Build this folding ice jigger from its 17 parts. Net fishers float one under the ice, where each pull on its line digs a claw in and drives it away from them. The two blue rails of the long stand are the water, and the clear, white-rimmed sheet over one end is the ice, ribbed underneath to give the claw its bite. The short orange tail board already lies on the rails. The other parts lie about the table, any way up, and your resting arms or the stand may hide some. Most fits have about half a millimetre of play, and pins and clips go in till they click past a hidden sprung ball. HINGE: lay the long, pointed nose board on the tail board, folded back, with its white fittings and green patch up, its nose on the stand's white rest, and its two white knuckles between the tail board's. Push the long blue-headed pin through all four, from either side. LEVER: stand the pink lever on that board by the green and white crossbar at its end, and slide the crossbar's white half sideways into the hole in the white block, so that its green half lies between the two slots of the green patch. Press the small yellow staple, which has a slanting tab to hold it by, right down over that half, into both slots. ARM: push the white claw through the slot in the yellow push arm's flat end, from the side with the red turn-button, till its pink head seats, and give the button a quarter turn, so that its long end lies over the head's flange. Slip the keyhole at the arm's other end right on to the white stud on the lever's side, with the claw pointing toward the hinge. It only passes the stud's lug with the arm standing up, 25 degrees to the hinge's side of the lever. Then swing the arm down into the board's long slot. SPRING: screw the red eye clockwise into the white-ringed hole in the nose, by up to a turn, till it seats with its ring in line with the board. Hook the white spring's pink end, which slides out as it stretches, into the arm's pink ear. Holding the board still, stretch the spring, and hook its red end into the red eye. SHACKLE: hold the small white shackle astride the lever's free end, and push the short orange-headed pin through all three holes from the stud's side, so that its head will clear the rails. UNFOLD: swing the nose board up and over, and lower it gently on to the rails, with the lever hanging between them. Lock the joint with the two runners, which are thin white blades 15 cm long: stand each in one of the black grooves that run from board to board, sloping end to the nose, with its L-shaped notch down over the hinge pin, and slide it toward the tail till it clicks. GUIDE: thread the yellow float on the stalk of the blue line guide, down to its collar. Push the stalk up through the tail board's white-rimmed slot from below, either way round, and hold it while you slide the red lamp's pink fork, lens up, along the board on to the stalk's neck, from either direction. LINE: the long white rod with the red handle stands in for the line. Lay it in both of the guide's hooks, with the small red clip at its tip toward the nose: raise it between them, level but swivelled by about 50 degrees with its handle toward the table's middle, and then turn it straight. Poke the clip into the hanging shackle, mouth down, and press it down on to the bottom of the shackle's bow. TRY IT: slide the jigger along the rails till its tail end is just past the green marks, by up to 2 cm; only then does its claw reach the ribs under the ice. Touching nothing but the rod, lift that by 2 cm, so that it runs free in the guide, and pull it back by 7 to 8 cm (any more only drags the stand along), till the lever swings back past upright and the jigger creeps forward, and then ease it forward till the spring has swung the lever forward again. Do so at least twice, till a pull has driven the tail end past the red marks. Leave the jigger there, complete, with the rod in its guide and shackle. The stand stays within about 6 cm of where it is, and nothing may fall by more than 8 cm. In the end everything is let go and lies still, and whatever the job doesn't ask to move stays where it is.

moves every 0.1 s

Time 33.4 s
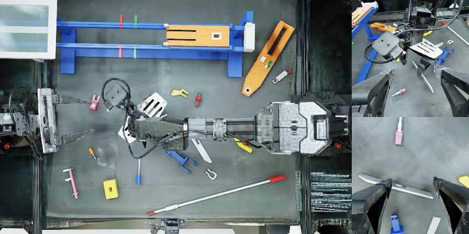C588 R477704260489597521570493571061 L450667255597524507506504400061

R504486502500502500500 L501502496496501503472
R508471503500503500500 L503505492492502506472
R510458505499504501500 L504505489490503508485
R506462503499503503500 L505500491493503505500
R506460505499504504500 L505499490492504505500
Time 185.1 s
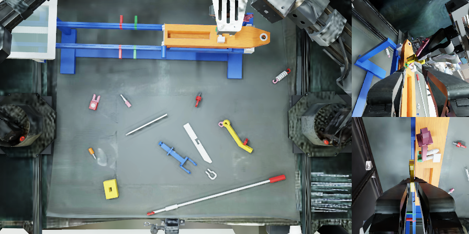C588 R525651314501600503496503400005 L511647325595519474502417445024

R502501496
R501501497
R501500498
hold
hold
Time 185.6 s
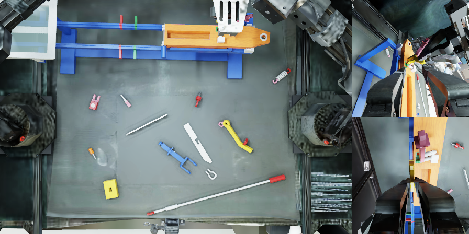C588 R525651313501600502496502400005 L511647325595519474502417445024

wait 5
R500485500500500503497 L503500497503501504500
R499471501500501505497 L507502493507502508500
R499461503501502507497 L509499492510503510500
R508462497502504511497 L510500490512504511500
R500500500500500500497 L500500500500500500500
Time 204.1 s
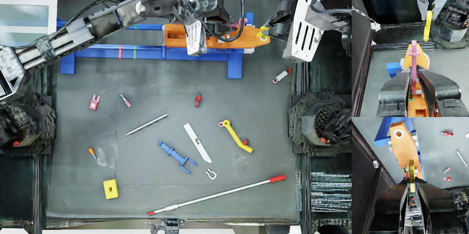C588 R548640300470595509474501403005 L536651306591540499498502400005

hold
hold
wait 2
L500500499500500500518
L500500499500500501518
L500499501500500500512
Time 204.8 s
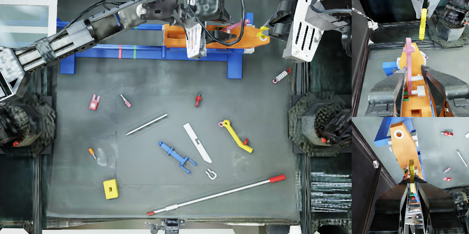C588 R548640300470595509474501403005 L536652305591542497497501400021

L499497506
L499497507
L499498506
L499498505
L499498505
L500497506
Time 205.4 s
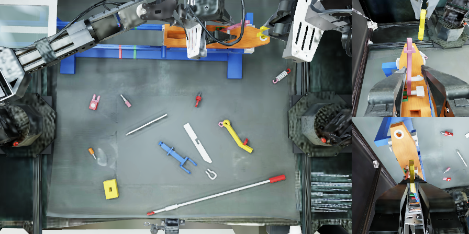C588 R548640300470595509474501403005 L536652304591541497497501400022

L499498505
L500498503
L501498501
hold
L501497500
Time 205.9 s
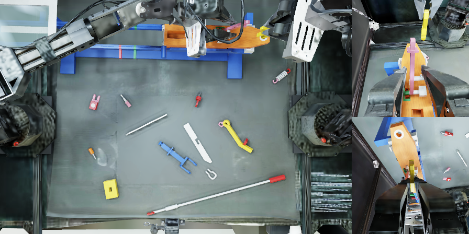C588 R548640300470595509474501403005 L536651305591541498497501400022

hold
hold
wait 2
R513495504500499497497 L487497502499499500500
R527490509499497494497 L475493503497499500500
R536483513499497494497 L466488504496499500500
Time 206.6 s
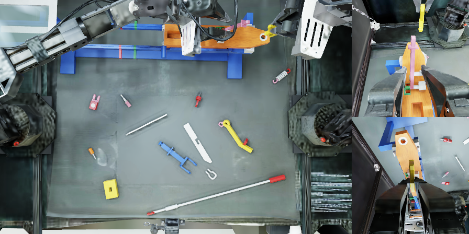C588 R554638302474596507477501403005 L532649306591540498498500400022

R525486511500498496497 L474491502497499501500
R510491517499496492497 L481497504491497500500
R498494525498491487497 L485503502485496500500
R483502524498492487497 L486504504483495500500
R471507518499494490497 L486503506484495500500
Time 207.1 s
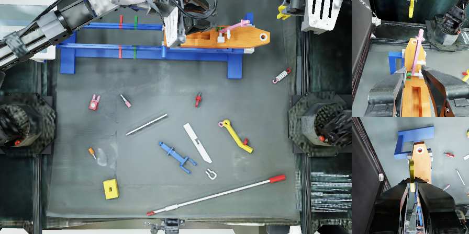C588 R557637310487599502484500401005 L525647309592539497502487401022

R462509511500494492497 L488503504485496499500
R473506506500496495497 L492503501490498500500
R473506505500497496497 L493503500490497500500
R469507505501497496497 L492503501488497500500
R461510504501497496497 L490504502487496499500
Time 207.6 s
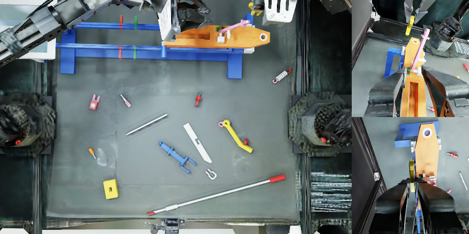C588 R542643314498600500490500400005 L521647311593536496508469405022

R471505502501498498497 L491502502490497499500
R472505501501498499497 L491503502489497499500
R470506502501499499497 L490504502486496499500
R469506500501498498497 L490503502487496499500
R476504496 L488503505485495498500
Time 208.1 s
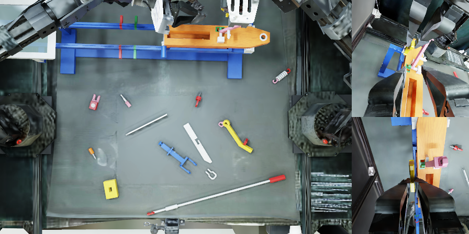C588 R529648315502600499493499400005 L517646313595532496512453412022

R484503494 L487503505482495498500
R491503493 L485503506480494497500
R494502492 L485503507480494496500
R498501493 L486502506481494496500
R501497494 L487503504483495497500
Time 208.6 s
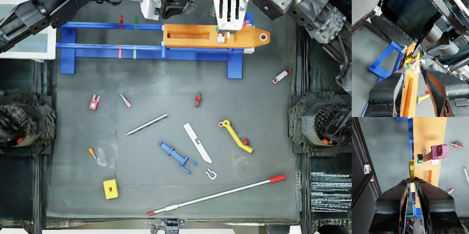C588 R526651314502600499493500400005 L512646317597525497516431429022

R501495496 L489504502486496497500
R501493496 L493503500491498498500
R501492496 L494504500492498499500
R501492496 L493504501490498499500
R501493497 L491504502489497498500
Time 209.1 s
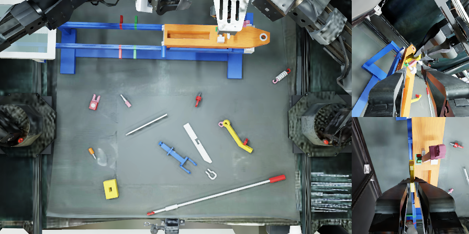C588 R526651313502600500493500400005 L509646318598521499516421440022

R501495498 L491504503489497498500
R501497499 L494505500493498499500
L496505498496499500500
L498505497
L498505497
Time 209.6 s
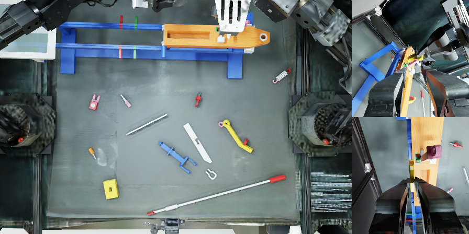C588 R526650313501600501493501400005 L508646319598518500516417446022

L498505497
L498505497
L499504498
L500502498
L500502499
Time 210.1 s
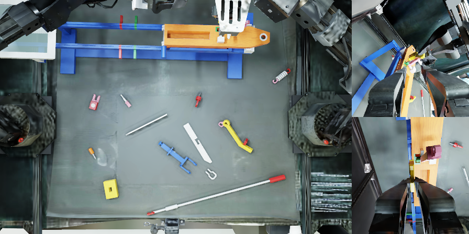C588 R526650313501600501493501400005 L507647319598519500516417447022

L501499498
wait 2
R500502498500499502497
R500503495500497503497
R500505494500496504497
R499505495500497503497
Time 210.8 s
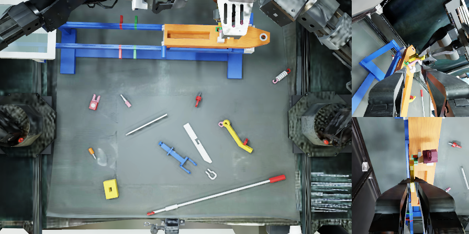C588 R526651311498600501495501400005 L507647319598519500516417447022

R499503496
R499504497
R499504496
R498503498
R499502499
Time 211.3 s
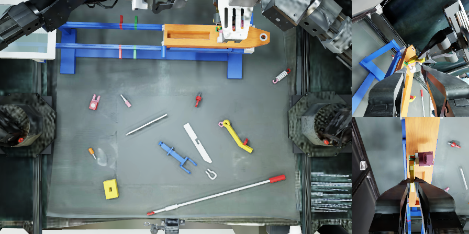C588 R526652310497600501496501400005 L507647319598519500516417447022

hold
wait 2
R501502500
R502502499
R502503500
R501505500
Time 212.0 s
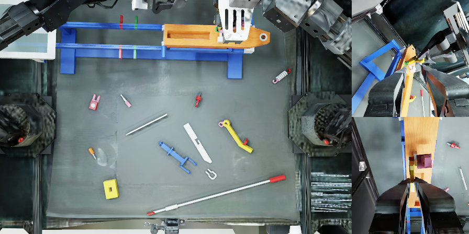C588 R527652309497600501496501400005 L507647319598519500516417447022

R500504501
R499504501
R500504501
R500504500
R500503501
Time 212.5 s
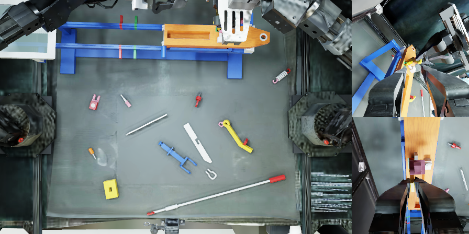C588 R527654310497600501496501400005 L507647319598519500516417447022

R500503501
R500503500
R500504500
R500504501
R500504500
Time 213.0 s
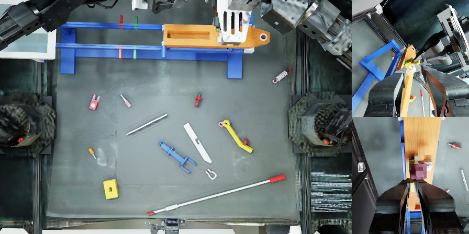C588 R527655310497600501496501400005 L507647319598519500516417447022

R500503500
R501504500
R500503500
R500503500
R500503500
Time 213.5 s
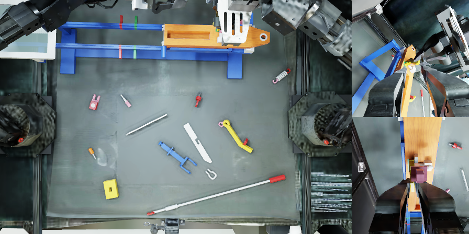C588 R527655309496600501496501400005 L507647319598519500516417447022

R500503500
R501503501
R500503500
R500503500
R500502500
R500502500
R499502500
R500502500
hold
R500502500
hold
R500500500
R500500500
hold
R499498501
R499497501
R499497501
R499497501
R499497501
